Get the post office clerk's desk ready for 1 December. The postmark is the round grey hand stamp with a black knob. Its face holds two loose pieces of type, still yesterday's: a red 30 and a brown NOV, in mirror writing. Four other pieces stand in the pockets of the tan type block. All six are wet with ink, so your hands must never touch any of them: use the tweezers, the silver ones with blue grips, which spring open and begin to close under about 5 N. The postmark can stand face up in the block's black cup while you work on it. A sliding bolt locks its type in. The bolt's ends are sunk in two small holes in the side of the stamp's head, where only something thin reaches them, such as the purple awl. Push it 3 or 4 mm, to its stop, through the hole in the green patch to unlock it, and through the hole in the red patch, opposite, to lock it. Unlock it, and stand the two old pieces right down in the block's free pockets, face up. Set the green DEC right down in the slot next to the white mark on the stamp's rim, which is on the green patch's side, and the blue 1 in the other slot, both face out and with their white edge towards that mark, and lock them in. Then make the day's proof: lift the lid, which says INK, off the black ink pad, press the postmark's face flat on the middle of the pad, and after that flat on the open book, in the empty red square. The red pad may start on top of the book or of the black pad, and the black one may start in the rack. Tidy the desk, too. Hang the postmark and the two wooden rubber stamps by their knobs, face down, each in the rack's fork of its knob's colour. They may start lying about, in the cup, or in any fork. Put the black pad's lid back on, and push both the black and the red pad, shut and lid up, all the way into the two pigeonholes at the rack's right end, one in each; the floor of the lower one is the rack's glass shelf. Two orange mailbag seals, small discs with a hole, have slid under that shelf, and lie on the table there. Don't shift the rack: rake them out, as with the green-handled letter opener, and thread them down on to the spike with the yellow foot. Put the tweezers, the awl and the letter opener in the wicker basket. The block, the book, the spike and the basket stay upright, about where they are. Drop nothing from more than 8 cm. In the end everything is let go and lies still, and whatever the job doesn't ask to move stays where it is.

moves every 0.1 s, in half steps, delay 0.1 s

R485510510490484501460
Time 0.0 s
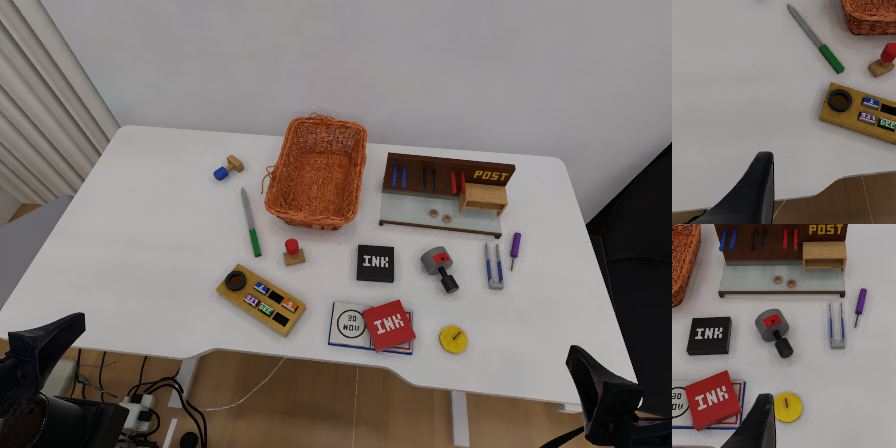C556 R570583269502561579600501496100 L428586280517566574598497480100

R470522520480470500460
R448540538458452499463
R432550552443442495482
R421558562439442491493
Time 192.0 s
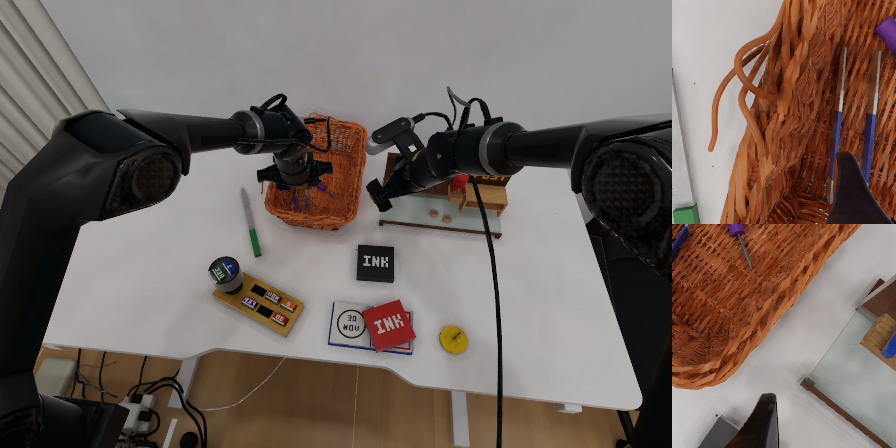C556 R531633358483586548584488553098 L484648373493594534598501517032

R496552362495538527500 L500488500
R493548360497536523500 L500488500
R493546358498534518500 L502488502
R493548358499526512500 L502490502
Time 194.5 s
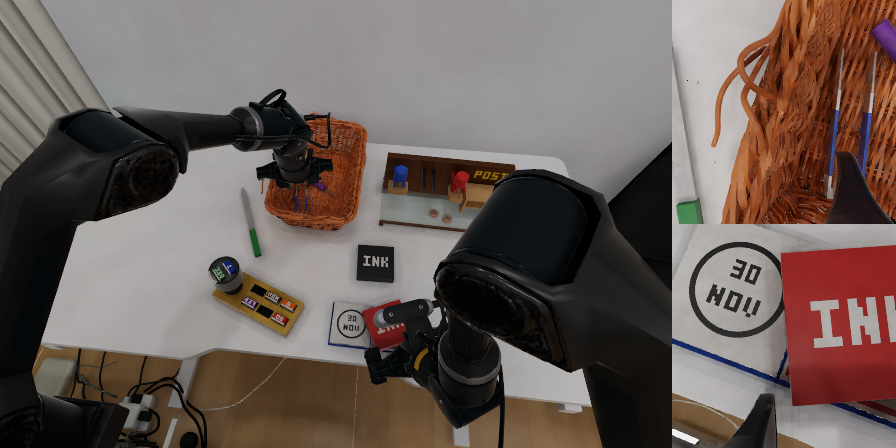C556 R531661294487588546595498530099 L484646373493594534598501518032

R485524524
R486518518
R489510513502500502484
R489504511502500502484
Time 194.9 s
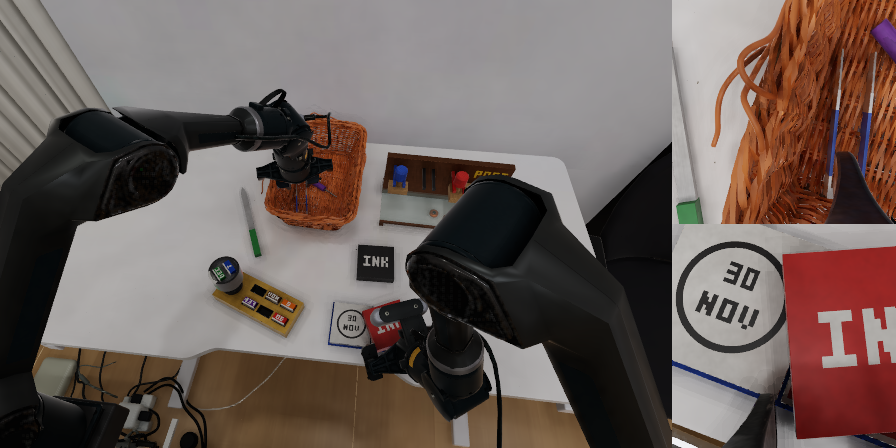C556 R530666296487588546595498531092 L484646373493594534598501518032

R489500511502500502491
R491500511
R493500511
R493500509
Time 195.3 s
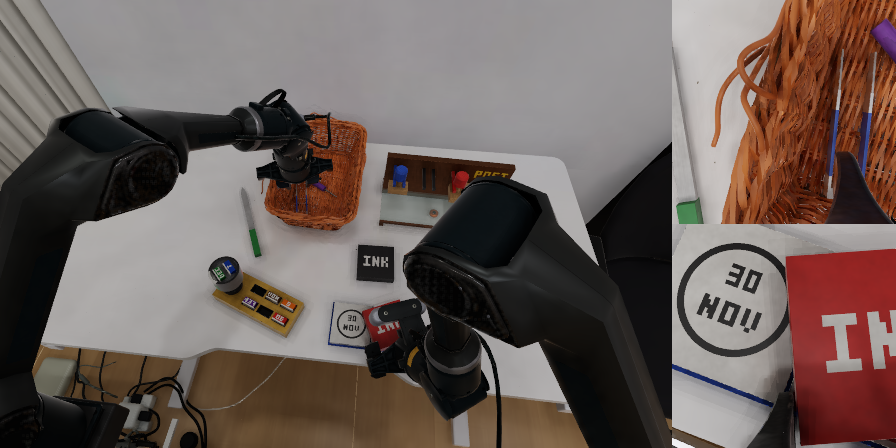C556 R530666296486588546595499531083 L484646373493594534598501518032

R495500507
R496500504500500500480
R498500502500500500480
R502502500500502500488
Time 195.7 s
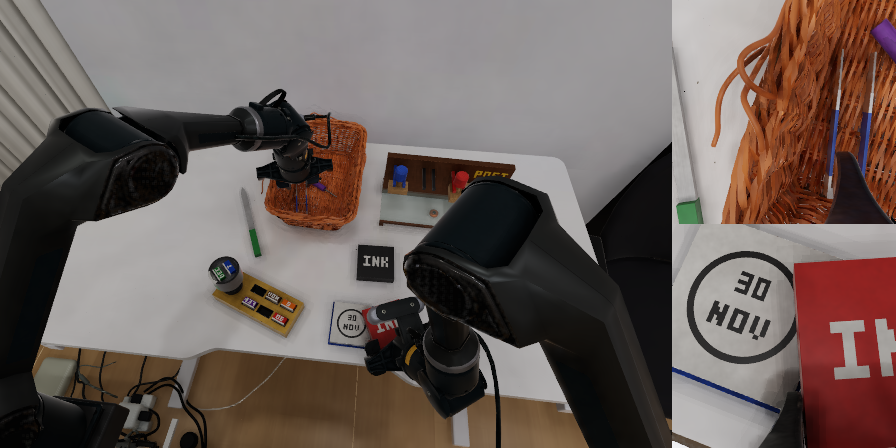C556 R529666297486587547595499531076 L484646373493594534598501518032

R504502500500502500488
R502500500500502500488
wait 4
R502480500
R502458502
R530440531500508500490
R561432555500512500490
